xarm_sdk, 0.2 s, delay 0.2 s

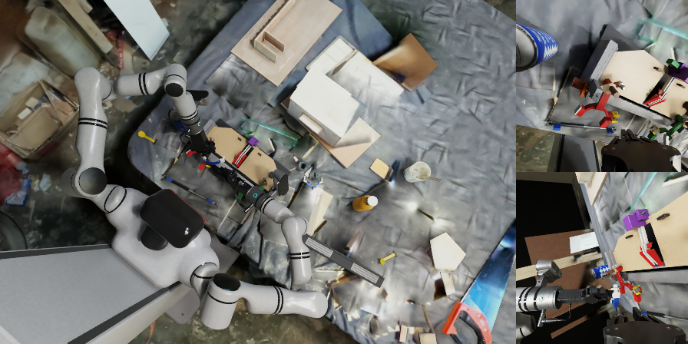R 260 14 180, -1 91 -41, -28 -40 -87, 19. L 272 105 159, -25 -38 -89, 50 -84 21, 5. Camera 179 -200 1321, 14 11 -98, 63 -78 0
right.set_servo_cartesian([260.4, 13.7, 179.8, -115.3, 14.7, -6.6])
right.set_gripper_position(246)
left.set_servo_cartesian([272.0, 104.7, 158.8, 166.5, 23.6, 25.2])
left.set_gripper_position(64)

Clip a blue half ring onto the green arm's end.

right.set_servo_cartesian([260.4, 13.8, 179.8, -115.3, 14.7, -6.5])
left.set_servo_cartesian([271.8, 95.7, 148.0, 166.2, 24.6, 24.0])
left.set_gripper_position(0)
